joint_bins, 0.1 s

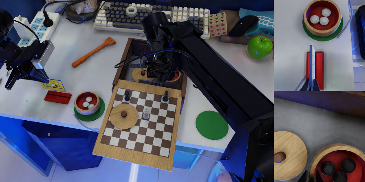R joints 30 144 137 -57 9 19, 525 -33 71, 42 7 -90, 16 -99 -1, 7. L joints 8 133 120 -83 33 105, 440 282 93, -3 -57 -82, -100 5 0, 3. Camera 75 -28 605, 57 8 -82, 13 -99 0

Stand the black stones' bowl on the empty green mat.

128 128 132 123 128 128 0 128 128 128 128 128 128 0
